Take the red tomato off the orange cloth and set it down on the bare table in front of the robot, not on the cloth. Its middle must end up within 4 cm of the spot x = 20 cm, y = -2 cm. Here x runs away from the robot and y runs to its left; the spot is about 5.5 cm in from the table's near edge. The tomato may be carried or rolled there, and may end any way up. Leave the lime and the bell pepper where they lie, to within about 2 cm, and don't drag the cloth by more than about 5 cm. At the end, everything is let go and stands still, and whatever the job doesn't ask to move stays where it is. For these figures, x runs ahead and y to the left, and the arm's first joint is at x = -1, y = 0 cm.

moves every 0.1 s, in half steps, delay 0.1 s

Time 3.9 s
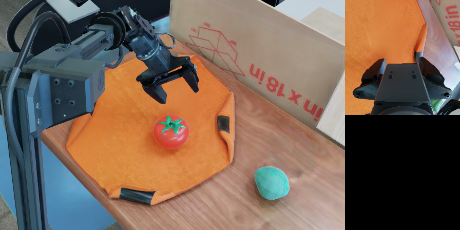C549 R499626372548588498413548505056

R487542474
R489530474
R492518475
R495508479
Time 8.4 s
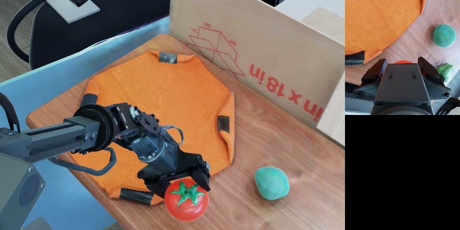C549 R502628326548588496412548504052

R511512468
R507506480
R505508488
R504512491
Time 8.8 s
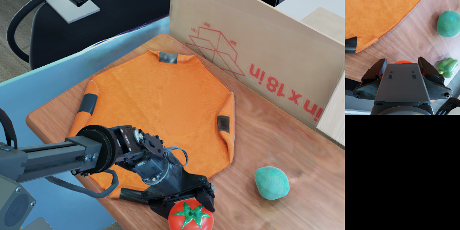C549 R504630321548587497413549504052

R504514491
R503514489
R502512491
R503514495
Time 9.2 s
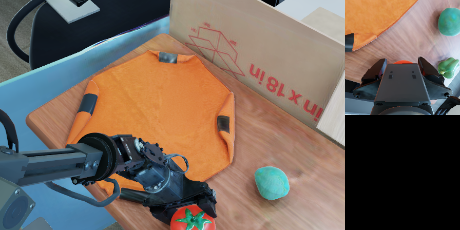C549 R504632320549587497413549504052

R502516500
R500512498
R500506498
R502504500
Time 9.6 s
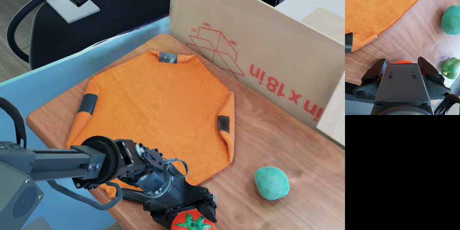C549 R504634319549587497413549504052

hold
hold
R500502500502500501514
hold
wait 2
